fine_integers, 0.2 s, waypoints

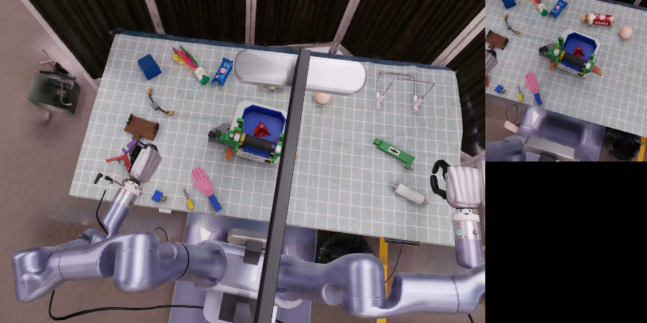R 325 -472 270, 41 56 -72, 84 8 54, 4, tips -24 97 102, -45 103 130, -41 79 80, -55 82 68, -71 77 58. L 316 389 157, 57 51 -65, 71 -69 8, 15, tips 8 102 116, 29 112 145, 33 77 94, 46 80 80, 63 78 73. Camera 20 15 1177, 28 4 -96, 14 -99 0
32549,-47216,26992,-17613,-22955,-11681,406,-2382,9651,10226,-4473,10280,13009,-4145,7857,8019,-5507,8206,6802,-7060,7684,5790,31632,38943,15714,-24093,-10744,-11666,1461,804,10218,11612,2944,11172,14509,3262,7744,9422,4558,8027,7995,6257,7784,7279

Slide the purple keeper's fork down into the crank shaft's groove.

32550,-47209,26986,-17614,-22953,-11678,384,-2395,9648,10253,-4475,10287,13014,-4140,7859,8010,-5507,8206,6802,-7060,7684,5790,34035,41288,19907,-24804,-12142,-10159,0,806,10215,11621,2945,11173,14510,3262,7744,9421,4558,8027,7995,6252,7783,7270
